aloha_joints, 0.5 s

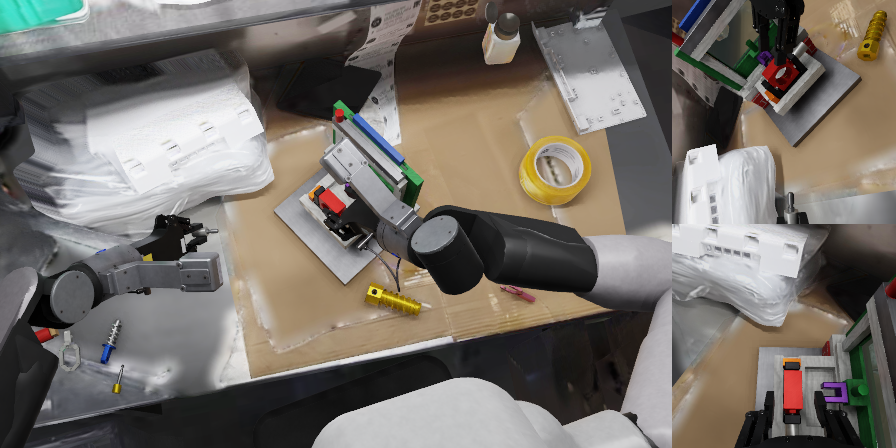R joints 35 44 -56 -126 98 43 -64, 418 -58 155, 61 27 -74, 40 -92 -1, 38. L joints -53 68 68 -104 -11 0 -44, 448 157 149, 34 -59 -73, -83 17 -52, 13. Camera 108 61 1099, 29 -10 -95, -34 -94 0
[-0.919, 1.188, 1.190, -1.816, -0.186, 0.004, -0.775, 0.19, 0.619, 0.775, -0.970, -2.201, 1.704, 0.756, -1.114, 0.54]

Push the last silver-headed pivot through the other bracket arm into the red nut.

[-1.044, 0.682, 1.214, -1.373, 0.126, -0.532, -0.870, 0.00, 0.619, 0.775, -0.971, -2.200, 1.704, 0.756, -1.113, 0.55]
